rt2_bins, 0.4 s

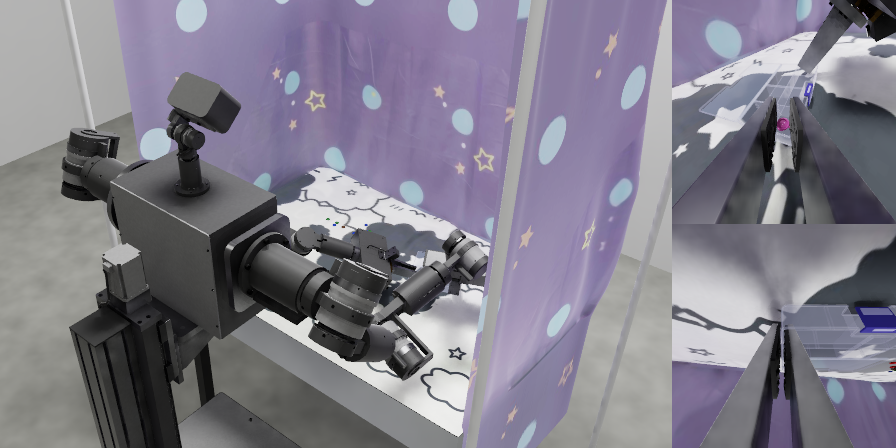R 601 -265 28, 53 21 -82, -39 92 -1, 2. L 547 -152 41, 67 -61 -43, -72 -68 -15, 9. Camera -773 -1010 1260, 63 53 -56, 64 -76 0

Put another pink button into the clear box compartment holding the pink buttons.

0 128 128 128 128 128 128 255 127 126 129 128 129 127 183
